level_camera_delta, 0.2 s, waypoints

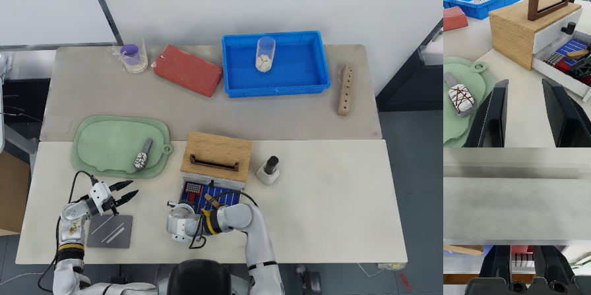R -105 1056 215, 10 87 49, -98 0 19, 16. L -263 961 243, 81 25 53, 54 0 -84, 27. Camera 1085, -1 94 35, 100 1 0

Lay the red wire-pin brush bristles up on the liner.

R501495498500500500511 L494505497494496504532
